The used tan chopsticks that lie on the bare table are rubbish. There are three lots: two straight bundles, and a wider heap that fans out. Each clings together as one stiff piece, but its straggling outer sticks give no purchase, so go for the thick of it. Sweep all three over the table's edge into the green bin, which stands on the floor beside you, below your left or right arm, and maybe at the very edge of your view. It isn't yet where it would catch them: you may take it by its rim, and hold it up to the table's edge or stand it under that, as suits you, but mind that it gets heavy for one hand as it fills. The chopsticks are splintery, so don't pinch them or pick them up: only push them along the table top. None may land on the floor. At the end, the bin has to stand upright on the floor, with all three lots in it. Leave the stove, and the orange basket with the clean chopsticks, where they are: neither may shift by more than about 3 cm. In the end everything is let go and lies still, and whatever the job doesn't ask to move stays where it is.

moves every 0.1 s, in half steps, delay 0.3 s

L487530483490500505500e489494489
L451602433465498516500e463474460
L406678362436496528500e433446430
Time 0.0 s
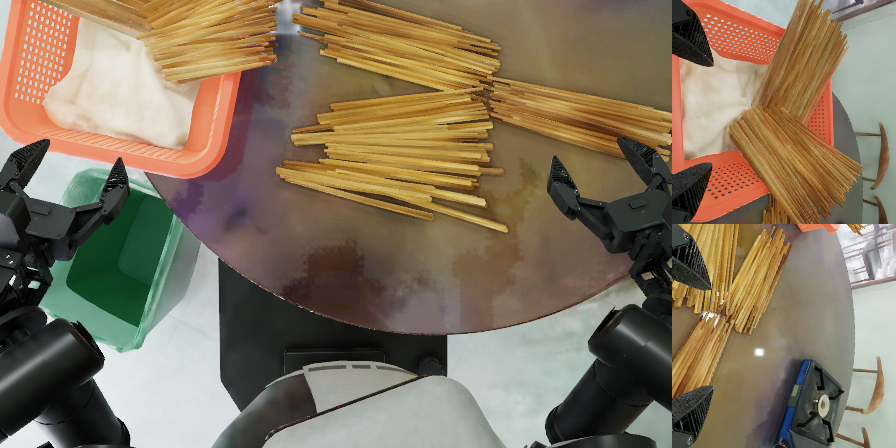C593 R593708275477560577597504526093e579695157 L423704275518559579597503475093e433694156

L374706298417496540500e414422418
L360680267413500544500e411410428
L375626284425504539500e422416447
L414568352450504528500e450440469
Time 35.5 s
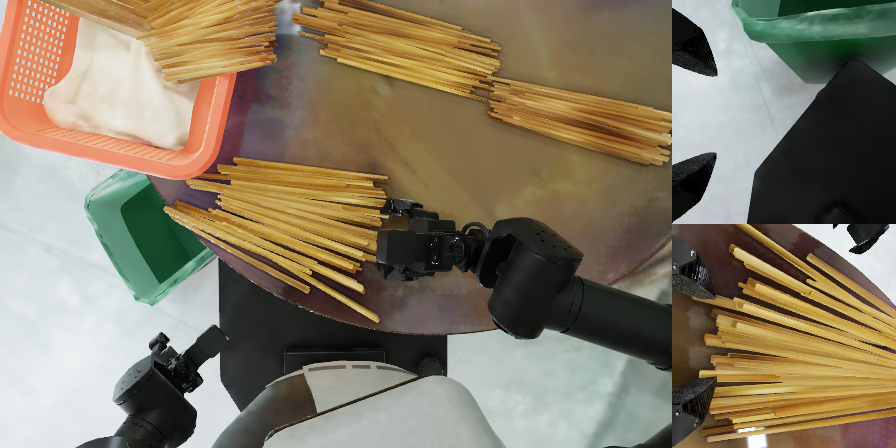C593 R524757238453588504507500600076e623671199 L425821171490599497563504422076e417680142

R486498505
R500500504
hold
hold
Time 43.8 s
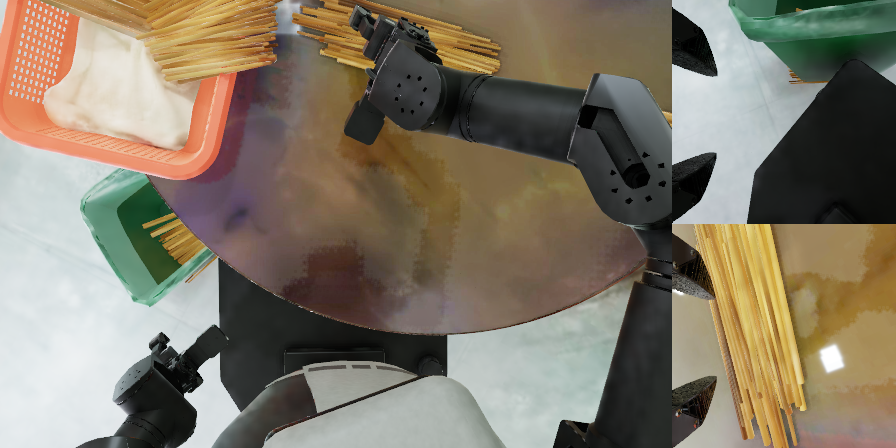C593 R531745326505588547409485538077e577629255 L425821171490599497563504422076e417680142

R510504523502496494500
R509502517502496494500
R513504517501496492500
R509504517501496492500e500522498
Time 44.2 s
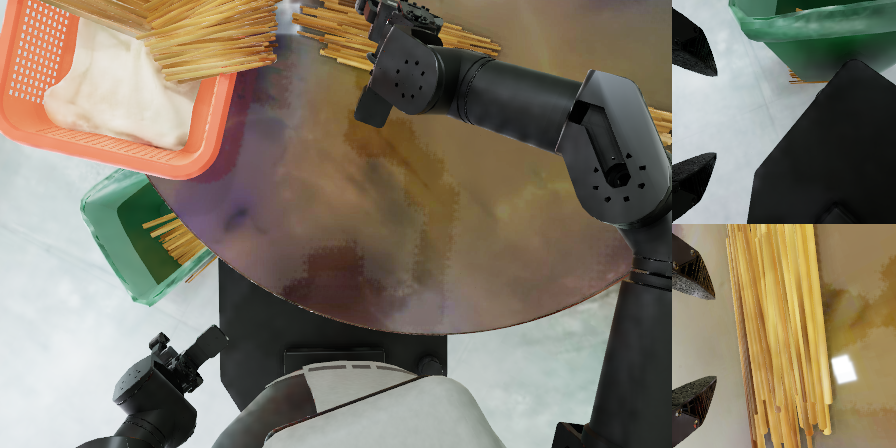C593 R534744334509586550405492532077e575632255 L425821171490599497563504422076e417680142

R509506513502496494500e506524496
R507506510
R507504510500498498500
R507502510502498496500
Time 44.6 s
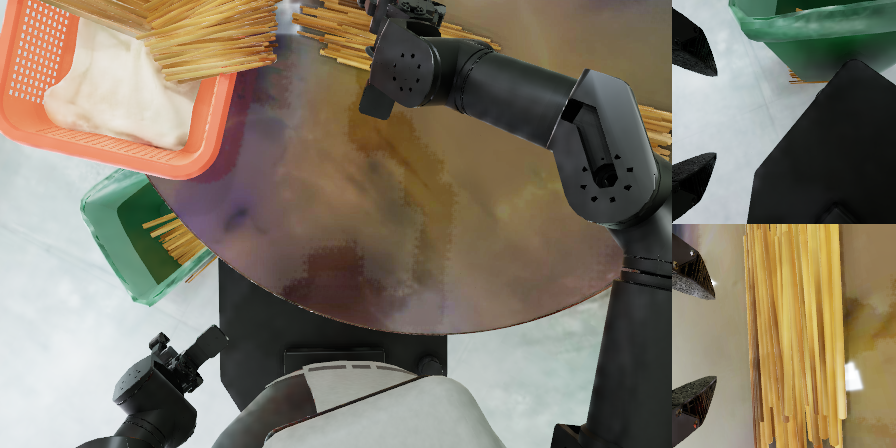C593 R535744338512585552404497527077e573634255 L425821171490599497563504422076e417680142

R507504508
R507504508500498496500e506520496
R506504506e510520495
R504504502
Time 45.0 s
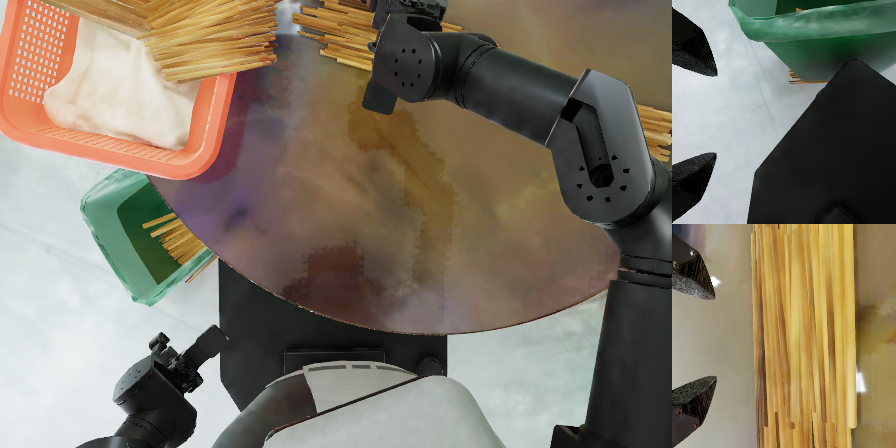C593 R536745340512584553403498526077e573635255 L425821171490599497563504422076e417680142

R502504498
R504502498
R504502498
R504502498
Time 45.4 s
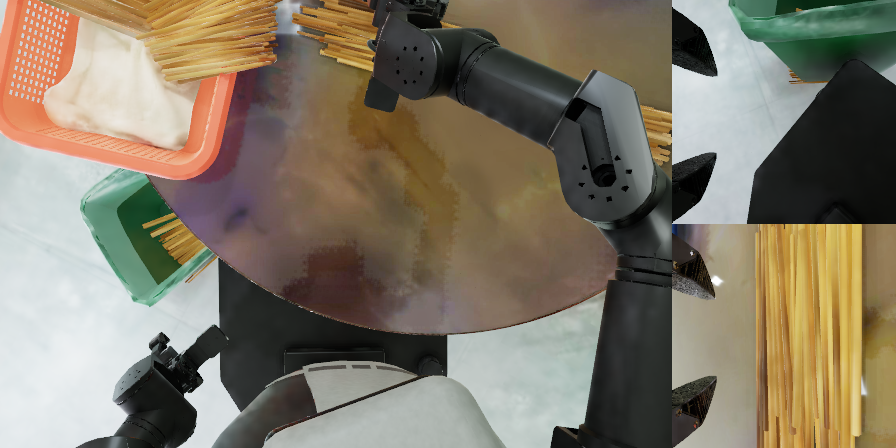C593 R536745341513584553403500524077e573638254 L425821171490599497563504422076e417680142

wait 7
R498522500
R494542498
R494550496
R498548496
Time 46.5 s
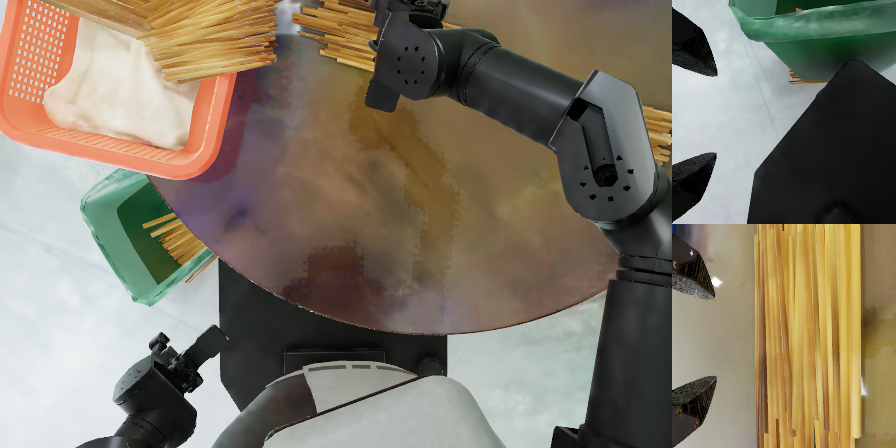C593 R537745341513584553403500525077e573639254 L425821171490599497563504422076e417680142

R497536486498500500500
R494530472494498500500e507524491
R489516457490498503500e524512494
R486508445486502505500
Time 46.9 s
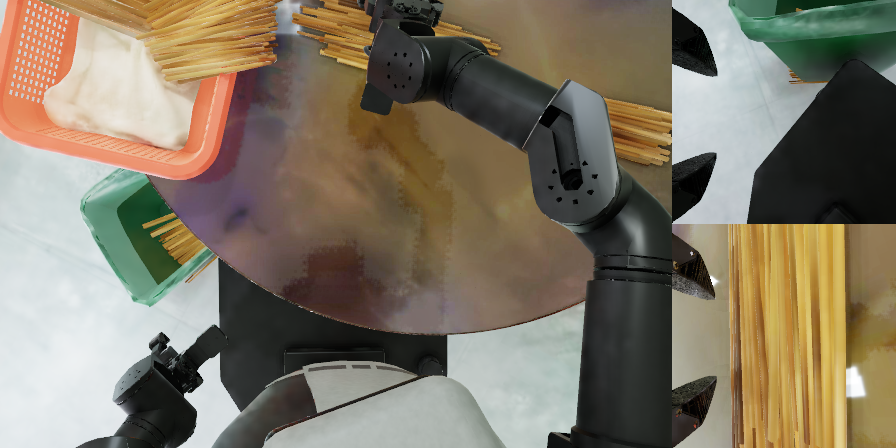C593 R536754340513584552403499525077e570644253 L425821171490599497563504422076e417680142

R478500437486506505500
R476496438486510505500
R475498434486508505500
R475498434488508505500
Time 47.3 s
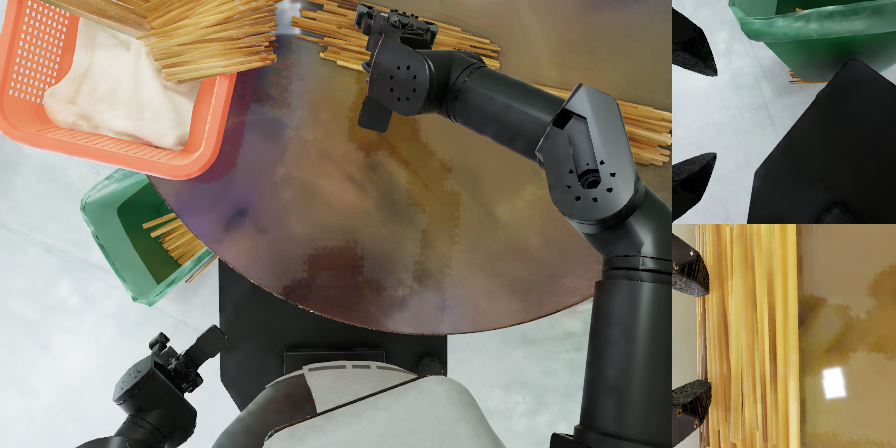C593 R534757331513588546403500526077e573646252 L425821171490599497563504422076e417680142

R473498434490506505500e522508495
R469500434492504505500e520512493
R469504430492504505500
R469504428492500503500
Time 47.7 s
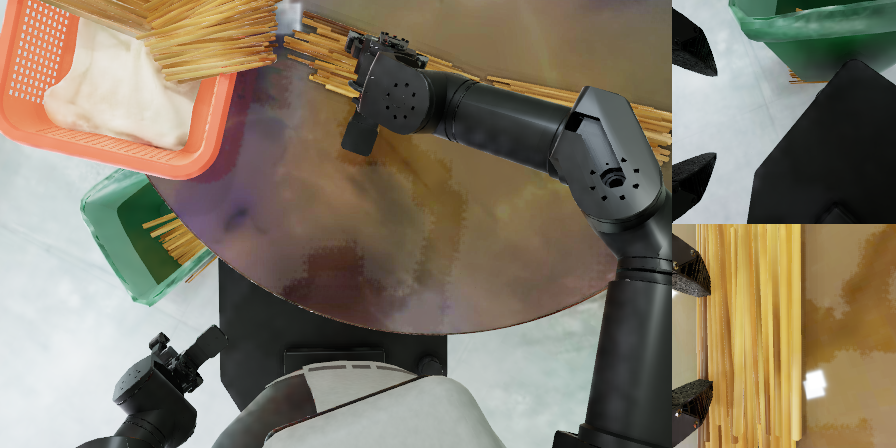C593 R530757318513592537405500533077e577645252 L425821171490599497563504422076e417680142

R469502430492498503500
R471502432492496503500
R471502432494494502500
R471500432494492502500
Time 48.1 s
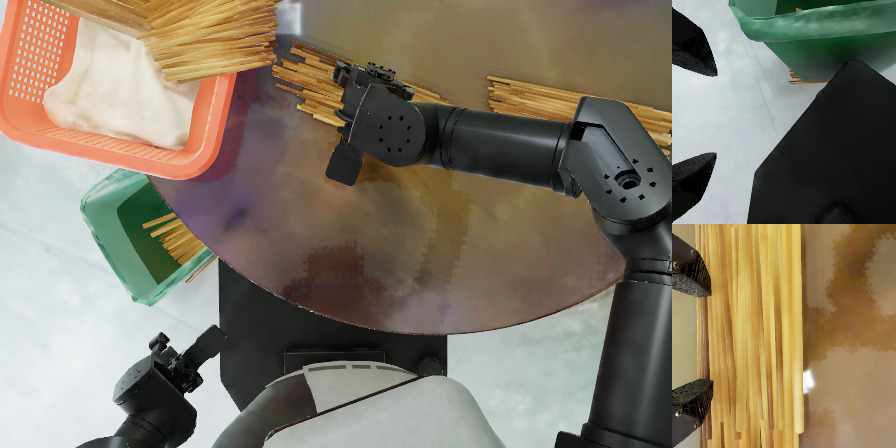C593 R524757304512594533406500535077e580647251 L425821171490599497563504422076e417680142

R473502430494488502500
R477504431494488500500
R479504429494486500500
R477504427496482500500
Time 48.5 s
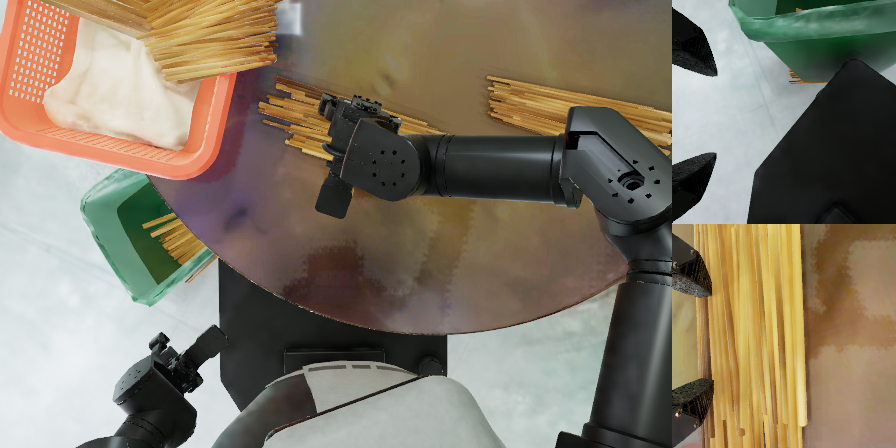C593 R518757291508595529405499530077e581647251 L425821171490599497563504422076e417680142

R481504427496480500500
R485504429496480500500e506510496
R487504433496480498500e508510495
R489504433496480498500
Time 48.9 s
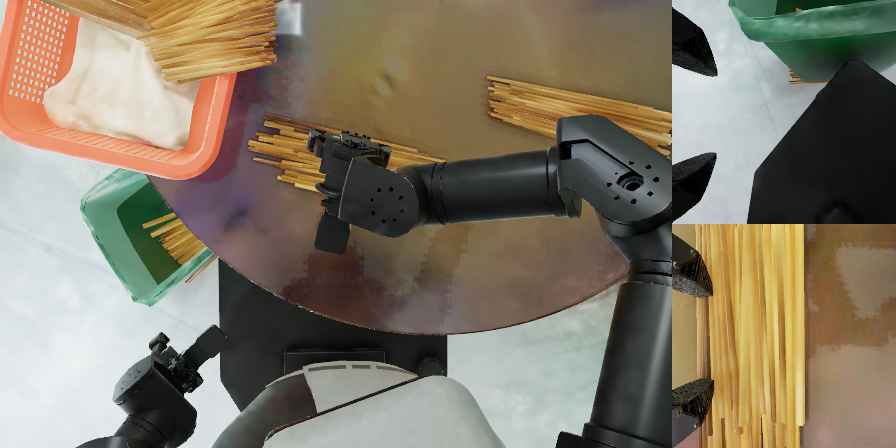C593 R513757278505596528402499520077e582648250 L425821171490599497563504422076e417680142

R493492450496484500500
R500482468498490502500
R512462505502506504495
R520448525502518506495
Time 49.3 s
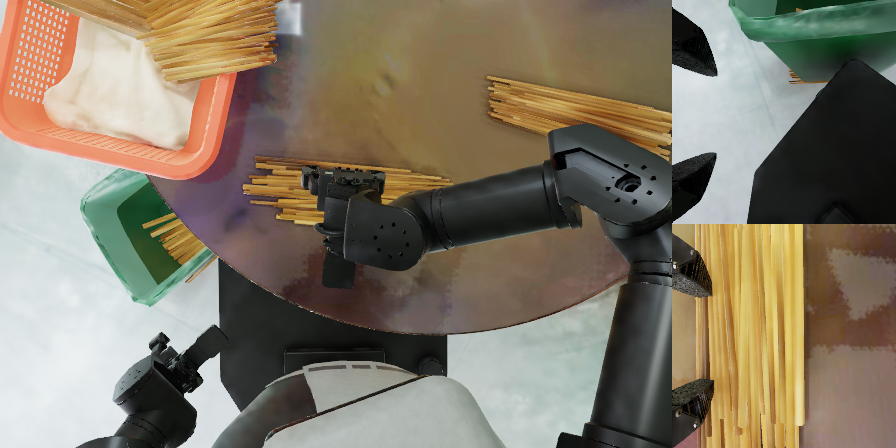C593 R511757265501597526400499507077e584649250 L425821171490599497563504422076e417680142

R530456524501528510490
R539474509497532514492
R545492491493534515489
R543498485491534517492
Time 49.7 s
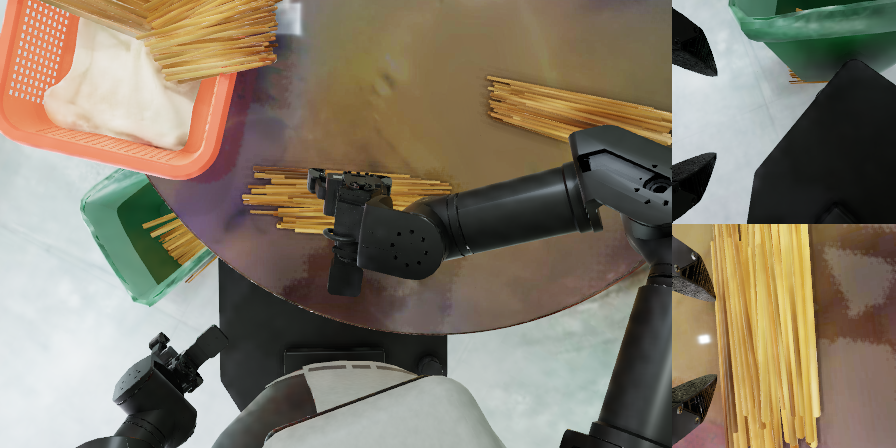C593 R513749265499596526401496514073e589647249 L425821171490599497563504422076e417680142

R541500481491534517489
R543502485491536515492
R541502483489536513489
R543500485489536513492
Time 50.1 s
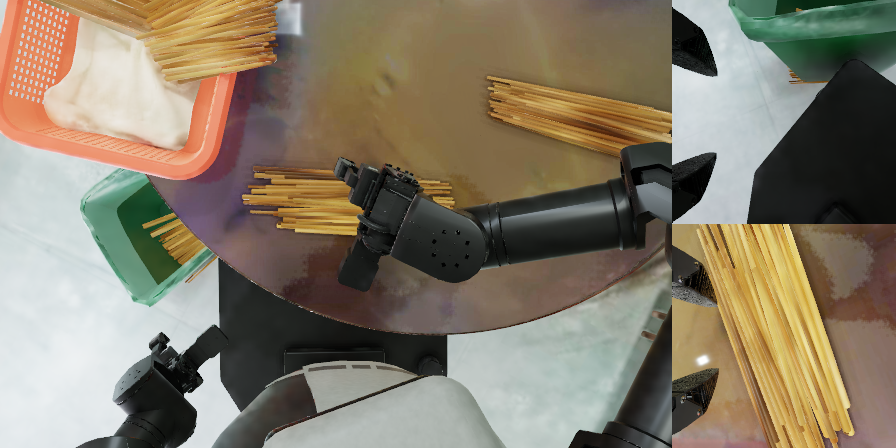C593 R522747265495597523408487538062e601648243 L425821171490599497563504422076e417680142

R541498485491534515489
R543500485491534513492
R543500485489536513489
R541498487489536513493
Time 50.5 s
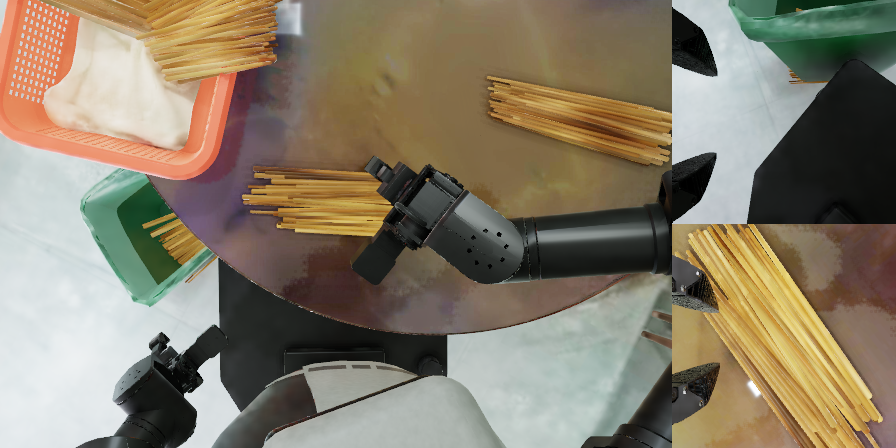C593 R531747262491598518423482561050e612650235 L425821171490599497563504422076e417680142

R543498489489536511489
R543500487487536511492
R543500489487536511489
R543498489489536511492
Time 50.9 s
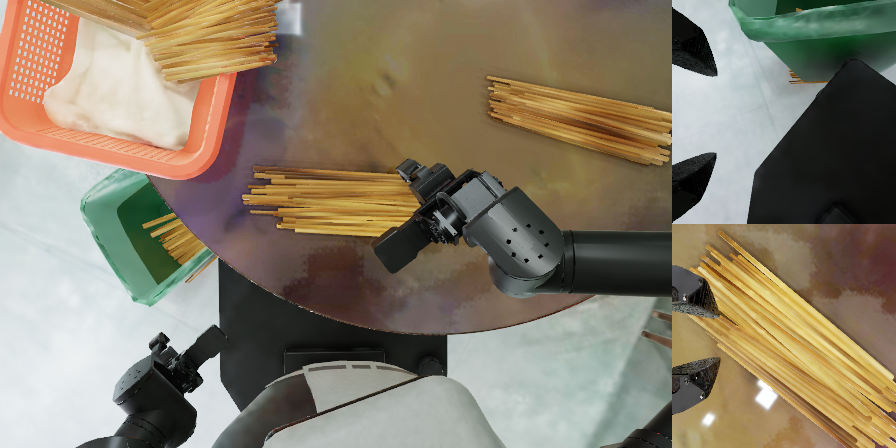C593 R541747259487598513443482580040e621650225 L425821171490599497563504422076e417680142

R543498489489536509489
R543498489487534509492
R526498496492520507495
R524500500494518504493
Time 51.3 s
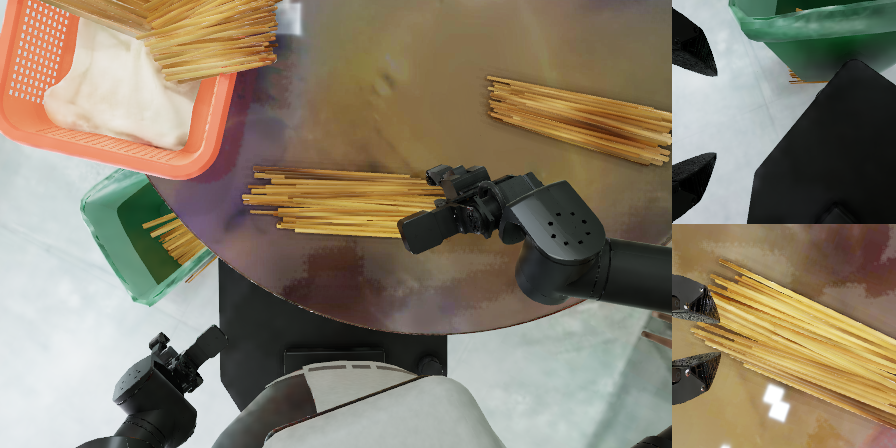C593 R550747256482598508467487593028e628650217 L425821171490599497563504422076e417680142

R522500495492520505494
R528500498492520503495
R518500499496514502500
R516500499496512502494
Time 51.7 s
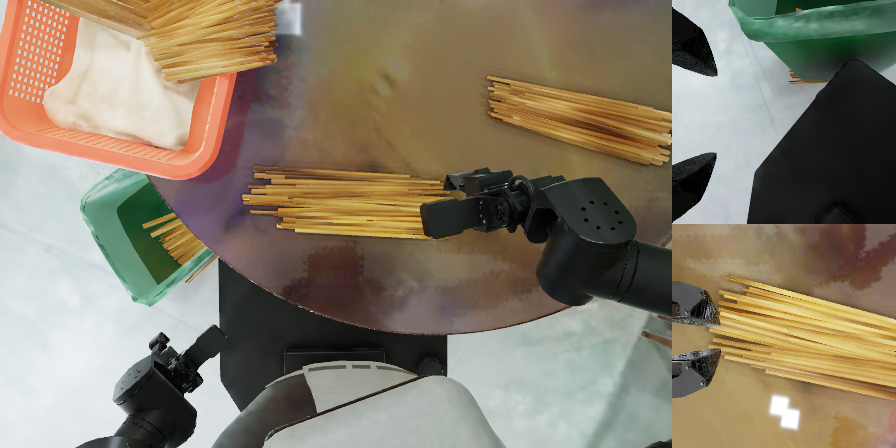C593 R555747254478598504484492598020e631648211 L425821171490599497563504422076e417680142

R514500497496510502494
R514500501496510502500
R512502499496510502500
R512502501498508500500
